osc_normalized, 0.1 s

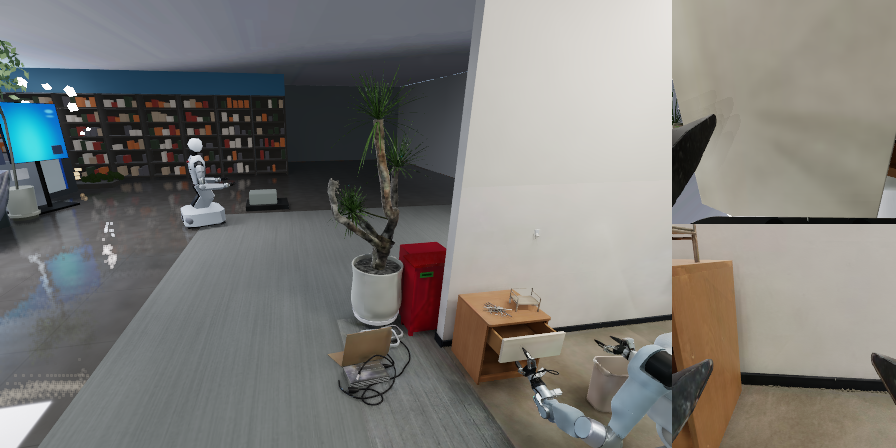R 491 -243 333, 100 -1 -4, -1 -100 7, 101. L 563 215 260, 92 -5 39, 39 -2 -92, 101. Camera -629 1500 1481, 93 -20 -32, -22 -98 0

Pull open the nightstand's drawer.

[0.000, 0.000, 0.000, 0.000, 0.000, 0.000, -1.00, -0.035, 0.002, 0.000, 0.000, 0.000, 0.000, -1.00]
